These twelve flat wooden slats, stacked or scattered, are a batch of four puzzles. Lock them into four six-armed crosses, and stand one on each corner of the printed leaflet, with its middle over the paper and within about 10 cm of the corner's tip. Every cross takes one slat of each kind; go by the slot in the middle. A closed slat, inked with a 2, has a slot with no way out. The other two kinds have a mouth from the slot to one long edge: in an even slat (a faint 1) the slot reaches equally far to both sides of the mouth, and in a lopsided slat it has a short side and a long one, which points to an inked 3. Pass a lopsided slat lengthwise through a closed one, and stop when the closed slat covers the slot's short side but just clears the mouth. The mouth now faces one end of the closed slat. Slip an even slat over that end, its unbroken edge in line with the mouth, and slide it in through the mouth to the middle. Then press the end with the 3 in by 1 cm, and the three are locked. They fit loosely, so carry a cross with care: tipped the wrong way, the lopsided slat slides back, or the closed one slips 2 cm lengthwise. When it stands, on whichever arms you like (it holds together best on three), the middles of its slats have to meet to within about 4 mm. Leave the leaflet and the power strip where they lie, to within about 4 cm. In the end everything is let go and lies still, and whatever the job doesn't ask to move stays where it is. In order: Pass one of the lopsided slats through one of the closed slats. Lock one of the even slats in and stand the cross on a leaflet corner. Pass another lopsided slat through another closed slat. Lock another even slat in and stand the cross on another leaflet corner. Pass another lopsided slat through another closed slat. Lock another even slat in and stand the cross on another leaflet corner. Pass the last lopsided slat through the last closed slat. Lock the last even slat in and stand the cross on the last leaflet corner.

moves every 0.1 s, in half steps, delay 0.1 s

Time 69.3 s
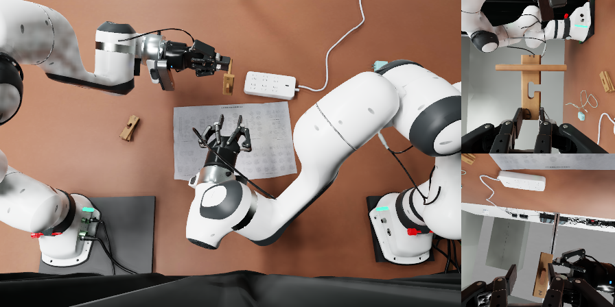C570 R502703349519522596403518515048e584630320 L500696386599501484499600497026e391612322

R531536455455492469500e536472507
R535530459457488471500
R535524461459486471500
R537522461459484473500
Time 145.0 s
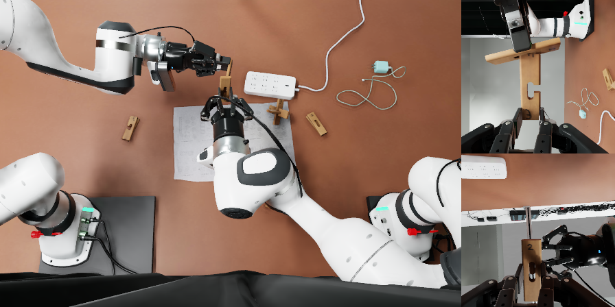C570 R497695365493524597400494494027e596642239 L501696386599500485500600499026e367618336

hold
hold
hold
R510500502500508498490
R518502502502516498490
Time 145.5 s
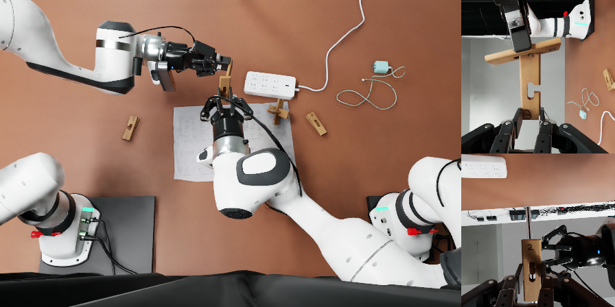C570 R497695365493524597400495494027e595642239 L501696385599500485500600499026e367618336

R518504502500522496490
R516506504498526496490 L498502502
R514508506496526496490 L496504504
R514510506496524496490 L496504506
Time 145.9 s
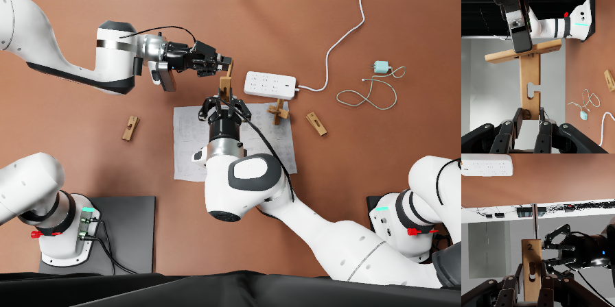C570 R497695364501521598400497502027e593643240 L501696385599500484500600499026e367618336

R512512504494522496490 L496504504
R510514502494520496490 L496504504
R508516500494516498490 L498504502
R506516500496514498490 L498504502
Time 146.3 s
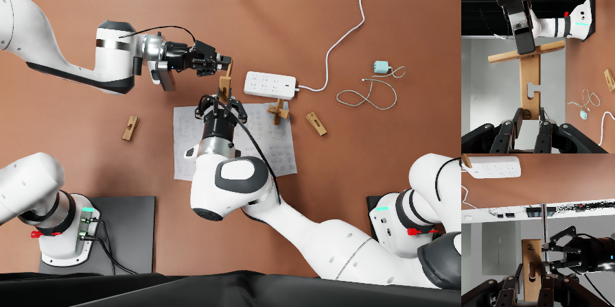C570 R497695365510522597401499510027e590644243 L501696385599500484500600499026e367618336

R506514498496510500490 L498504500
R504514494496508500490
R504514494
R506512494
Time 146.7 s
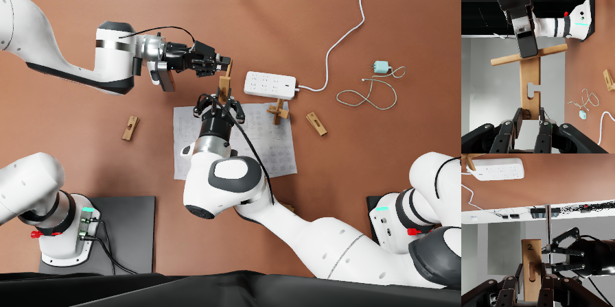C570 R497697366515522596401499515027e587645245 L501696385599500485500600499026e367618336

R506508496502502500490
R506506498506502500490
R508510498508502500490 L502498502
R508512500508502500490 L502498502
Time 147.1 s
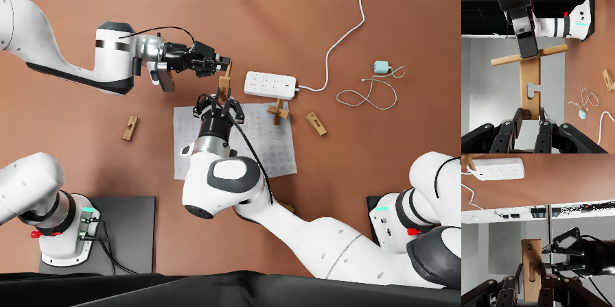C570 R497697366515522596401500515027e587646245 L501696385599500485500600499026e367618336

R508512500506502500490 L502498502
R508510498 L504498502
R508510498 L504496500
R508510498 L504496500
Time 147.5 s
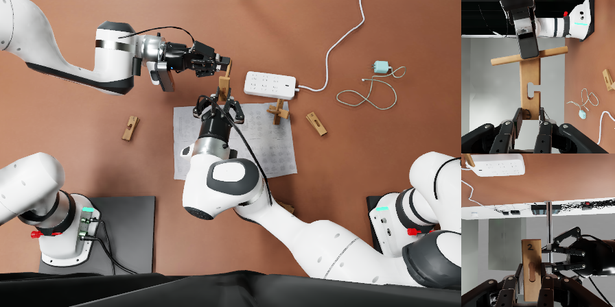C570 R497697366515519597401501515027e586648244 L500697386599500485500600499026e367618336

R508510498 L504496500
R508510498 L504496500
R506510498 L504496500
R506510498 L502496502
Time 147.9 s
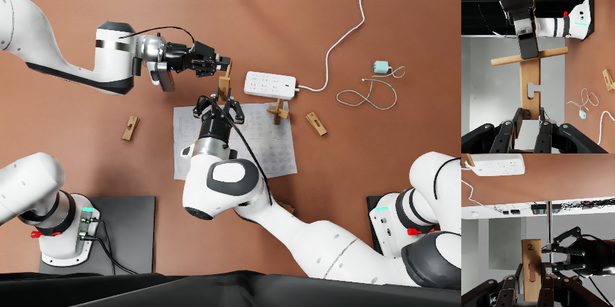C570 R497697366515518597401500516027e586648244 L501697385599500485500600499026e367618336

R506510498 L502496502
R506508498 L502496502
R506508496 L502496502
R506508496 L502496502
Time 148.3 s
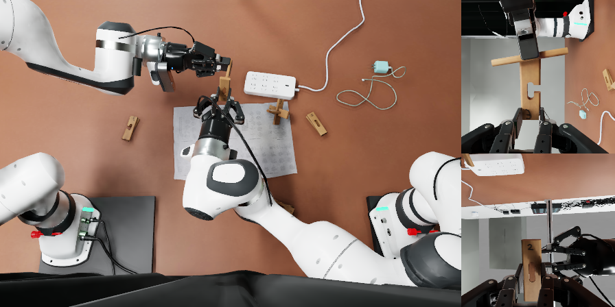C570 R497697366516517597401500516027e586649243 L501696385599500485500600500026e367618336

R506508496 L502496502
R504508498 L502496502
R504508498 L502496502
R504508498 L502498502
R504508498 L502498502
R504508496 L500498502
R506502500504500500490
R506496504510498498490
R508494508514500498490
R508490510516500496490
R508490514516500496490
R506490518516500496490
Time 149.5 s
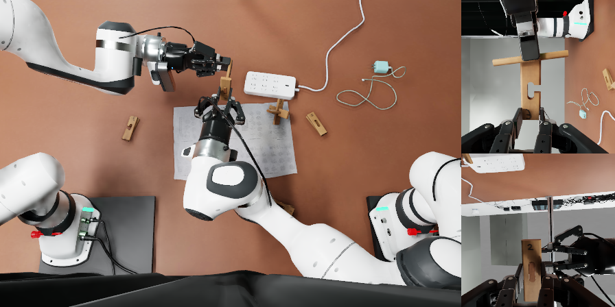C570 R498697367517513598401499517027e585652242 L501696385599500485500600500026e367618336

R507492522516500496490
R507492528516500496490
R505494526512500496490
R505494526510500498490
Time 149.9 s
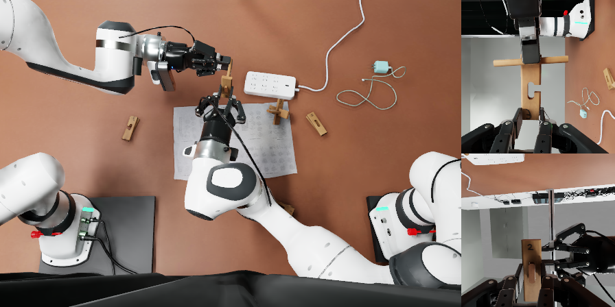C570 R499697368517507598402499518027e584656241 L501696386599500485500600500026e367618336

R501496526508498498490
R499496524506498496490
R499498524506496496490
R499500526504496496490
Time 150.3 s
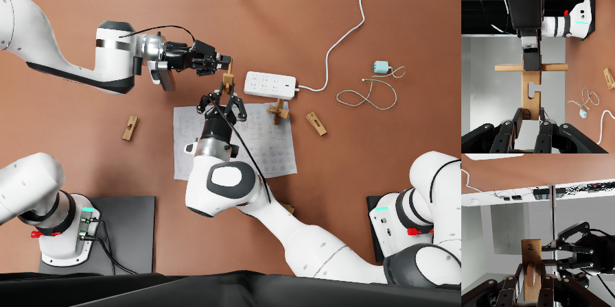C570 R500697370518504598402498518027e583658241 L501696386599500485500600499027e367618336

R499500526504496496490 L500502496
R499502524 L500502496
R499502522 L500502494
R499502522 L500502494
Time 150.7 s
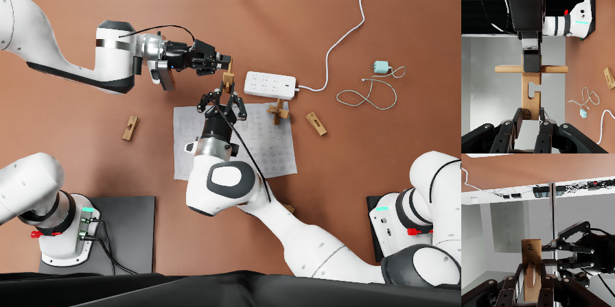C570 R500697371518502598402498518027e582659241 L501696386599500485500600499027e367618336

R498502520500496496521 L500502494
R498502520500496496521 L500502494
R498502520500496496521 L500502494
R492494514500496498512 L496512502
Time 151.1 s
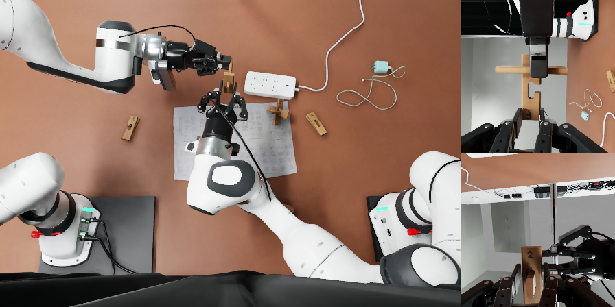C570 R501699372519502598402499519040e582659241 L502694385599498484502600498027e367618336

R486480504 L492516506504498504490
R486476496 L492516508504498504490
R488476494 L492516508504498504490
R492480494 L494516506504498504490
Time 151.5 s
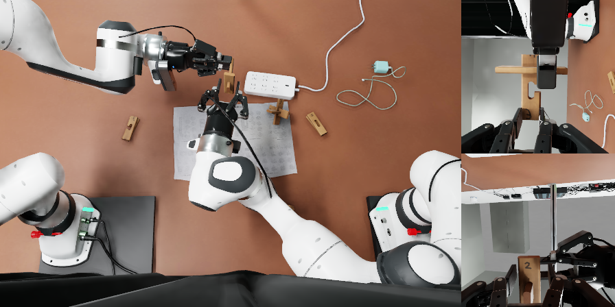C570 R500699374518502598402500518048e581659242 L502694385599498484502600498027e367618336

R496486494 L496514504504498504490
R500494494 L498510502
R502498496 L500506500
hold
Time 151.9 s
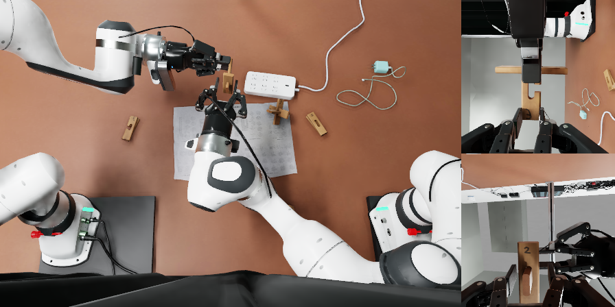C570 R499697374517502599401499517048e581658242 L501696386599500485500600499027e367618336

R504502500
R504502502
R504502502
R504502502
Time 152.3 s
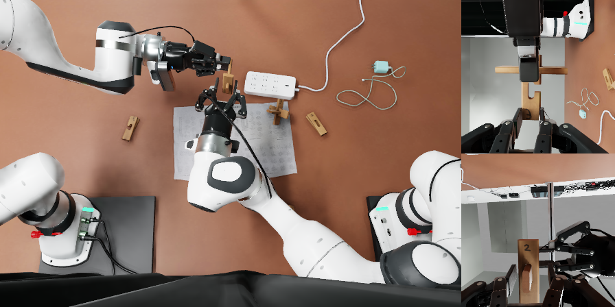C570 R499697373517502599401499517048e582658242 L501696386599500485500600500027e367618336

R504502500
R504502500
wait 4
R498500484
R495500470
R491500448
R488500432
R486504416494500508500
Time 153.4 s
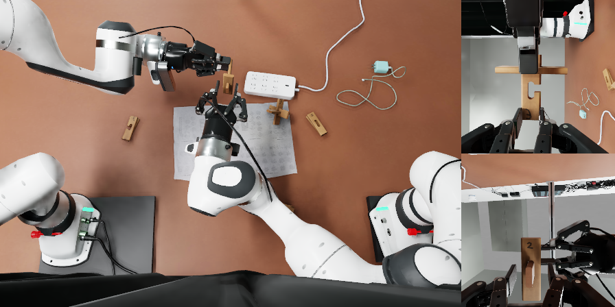C570 R499696370517501599401499517048e583658240 L501696386599500485500600500026e367618336

R484508406488500516500
R488512420484500518500
R490516418479502529500
R494520418475504537500
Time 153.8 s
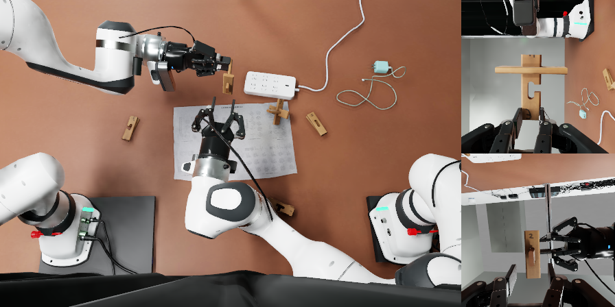C570 R497696357515503599401495515048e588656236 L501696386599500485500600500026e367618336

R496518436477504533500
R496518432475504537500
R496520428471506543500
R496520420469508549500
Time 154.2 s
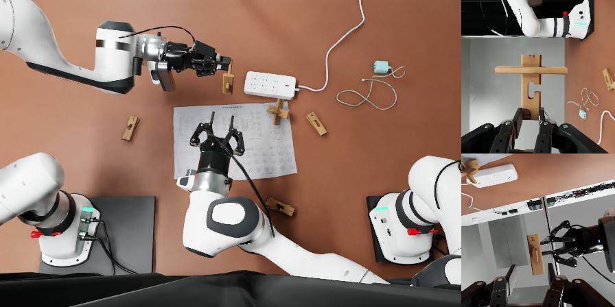C570 R496698346513514598403482516048e593652235 L501696386599500485500600500026e367618336

R496516416467508551500
R496514416467510551500
R496514420465512549500
R498514424465514549500
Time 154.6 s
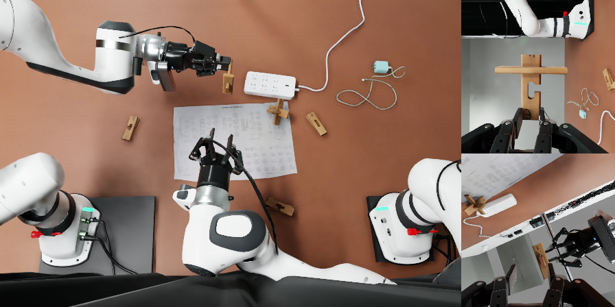C570 R496700334511529595410462522048e598646234 L501696386599500485500600500026e367618336

R498514426465516549500e532466505
R500516426465518549500
R502516426465518547500
R506520428465520547500
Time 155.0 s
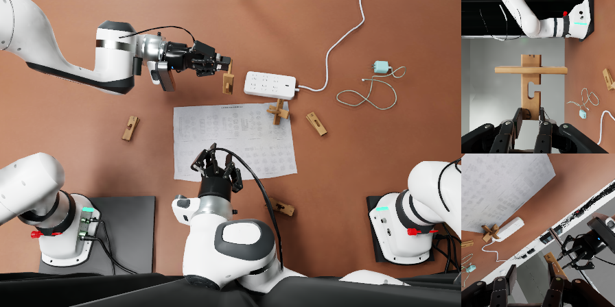C570 R496702323508545589422447534048e603641235 L501696386599500485500600500026e367618336

R512522432465522545500
R520526435463524543500
R525528439463524543500
R531532441463526543500
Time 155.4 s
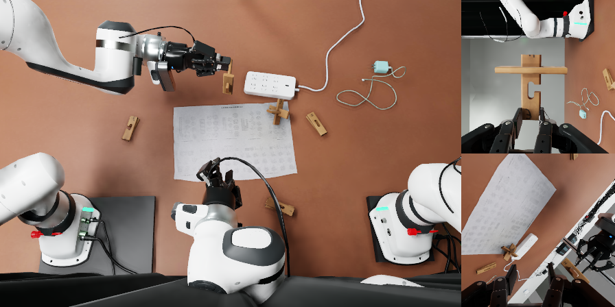C570 R497705313506559580439439550048e609638235 L501696386599500485500600500026e367618336

R531534445463526541500
R533538449463526541500
R533540455463526541500
R535540461463528541500
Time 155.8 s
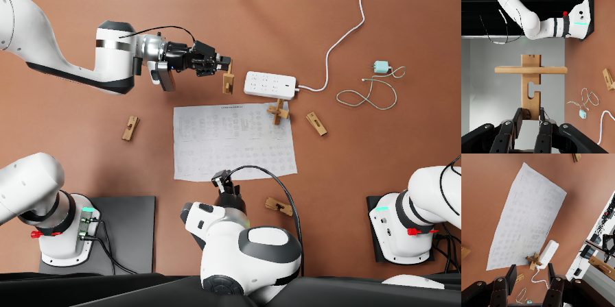C570 R503709305504572570458438566048e615633236 L501696386599500485500600500026e367618336

R537542463461528541500
R539542467461530539500
R541542471461530537500
R543542475461532535500
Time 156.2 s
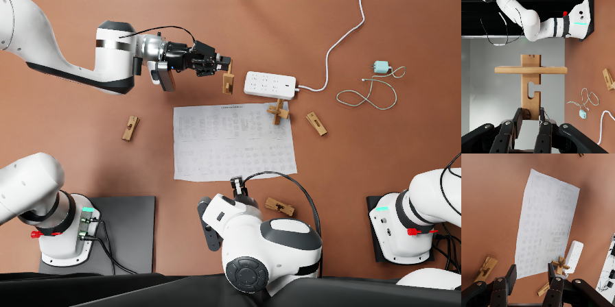C570 R510716301501583556478445581048e623628237 L501696386599500485500600500026e367618336

R546542479461534535500
R548542481461536533500
R550542485463536531500
R552542487463536531500
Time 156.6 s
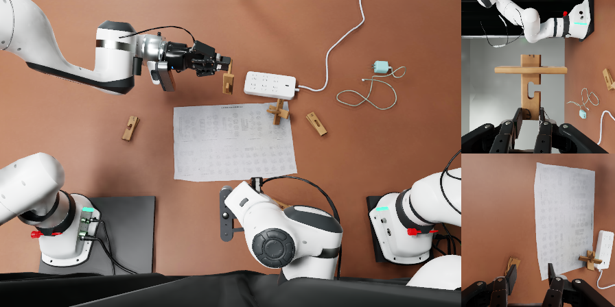C570 R519723298498591541499459591048e630624240 L501696386599500485500600500026e367618336

R552542491463536529500
R556544493463538527500
R558548495463540525500
R560550495465538523500
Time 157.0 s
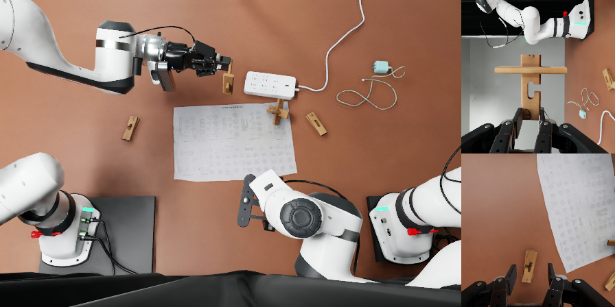C570 R529730296495597524520477595048e637620245 L501696386599500485500600500026e367618336

R560552495466536521500
R546540497474530519500
R544542499482522516500
R542546501488516514500e519482530
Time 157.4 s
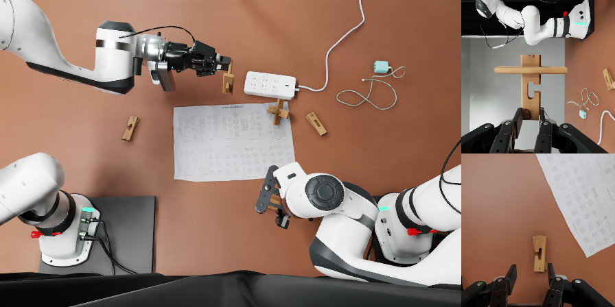C570 R540740295493599510536493593048e641617250 L501696386599500485500600500026e367618336

R546552503492512514500
R530534505496508512500
R522538507498506510500
R510538508500504510500
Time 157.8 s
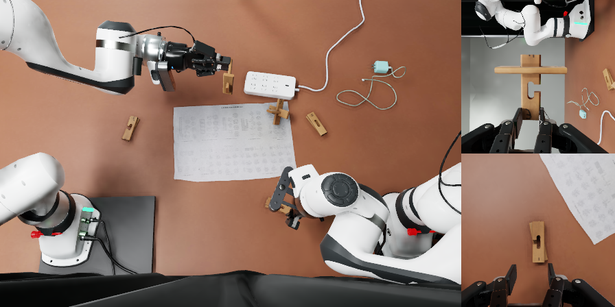C570 R549748294492599506541498591048e642614254 L501696386599500485500600500026e367618336

R506540506500502510500
R504540506500502510500
R496528510500502510500
R488522512500502508500
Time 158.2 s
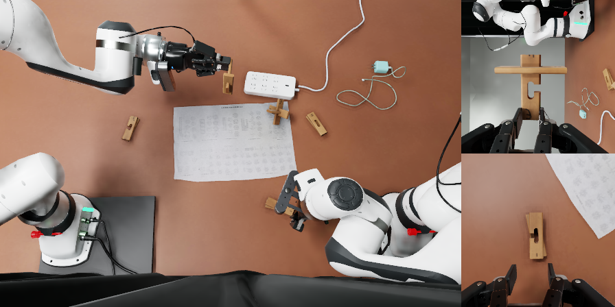C570 R553755293491599506542498591048e639612258 L501696386599500485500600500026e367618336

R482518514500502508500
R480516514500502508500
R478514515500502508500e460498511
R478512513500500508500e462500509
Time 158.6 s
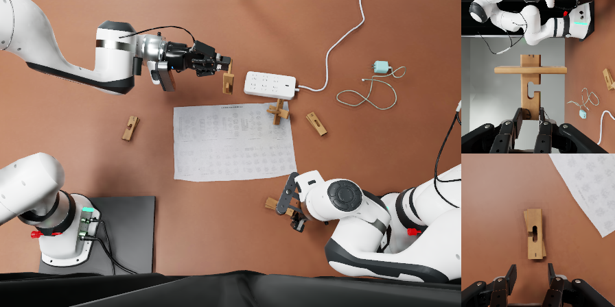C570 R554759293491599506542499591048e633610261 L501696386599500485500600500026e367618336

R476510513500502510500
R474508513502502510500
R474502513502502510500
R474496511500502508500
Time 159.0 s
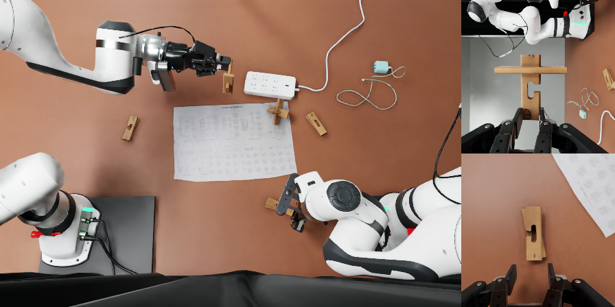C570 R554762293491599506542499591048e629610263 L501696386599500485500600500026e367618336

R472492513500502508500
R472490513502502510500
R474490515502502510500
R474490515502502510500
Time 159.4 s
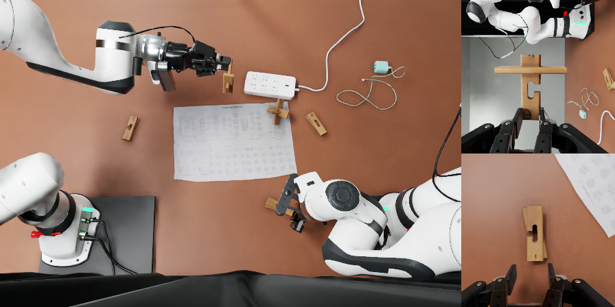C570 R554763293490599505542500591048e627610265 L501696386599500485500600500026e367618336

R480490512502502506500
R486494508e500504490
R492496506
R498498504
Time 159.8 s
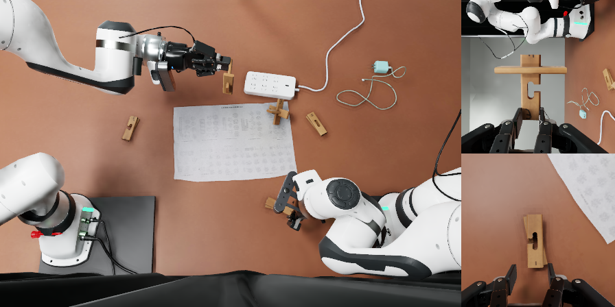C570 R551762294488599505543501590048e627610265 L501696386599500485500600500026e367618336

R500498504
R502498504
hold
hold
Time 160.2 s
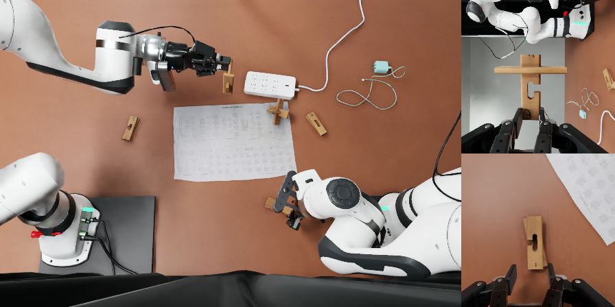C570 R551761295487599506543500590048e627610264 L501696386599500485500600500026e367618336

hold
R504502498
R504502496
R504502496
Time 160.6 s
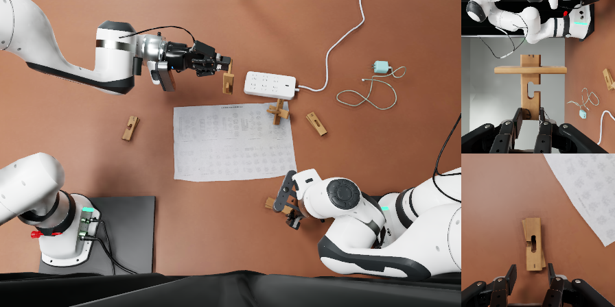C570 R551761295487599506543500591048e627610264 L501696386599500485500600500026e367618336

R504502496
hold
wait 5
R500512504
R500524504
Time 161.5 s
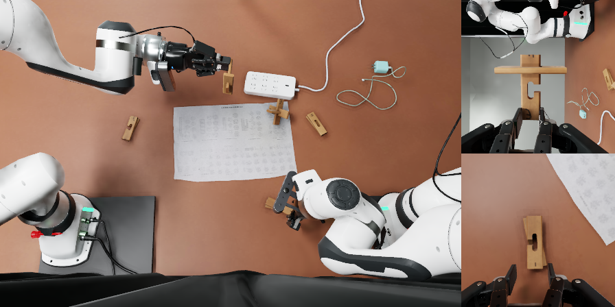C570 R551762294488599506542500591048e626610263 L501696386599500485500600500026e367618336

R498528508
R492526504
R486520498494502504500
R482516494494500506500
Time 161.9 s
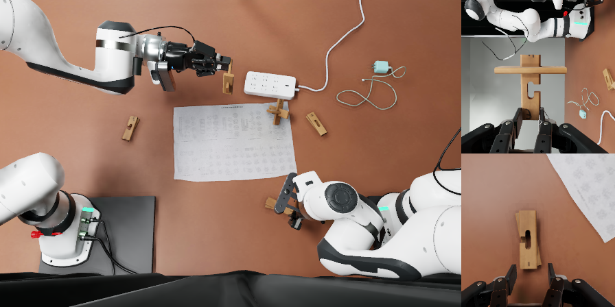C570 R553766296490599509542496590048e621611264 L501696386599500485500600500026e367618336

R478512495494498506500
R476506495494498508500e472502519
R474502497496498508500e478504511
R474502499496496508500
